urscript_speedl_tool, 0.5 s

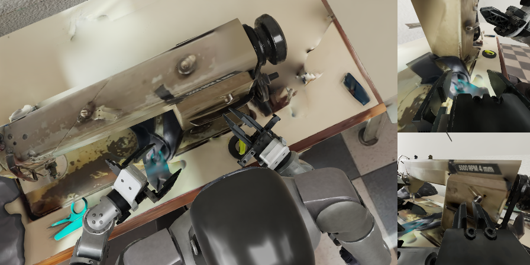R 57 788 189, -75 -28 60, 66 -21 72, 11. L -68 874 119, 69 24 69, 71 -1 -71, 67. Camera 912, 0 98 20, 100 0 0

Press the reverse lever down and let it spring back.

speedl(in_tool([-0.021, -0.048, 0.044, 0.26, -0.49, 0.27]), a=5) # right
rq_move(255) # right
speedl(in_tool([0.000, 0.000, 0.000, 0.00, 0.00, 0.00]), a=5) # left
rq_move(46) # left
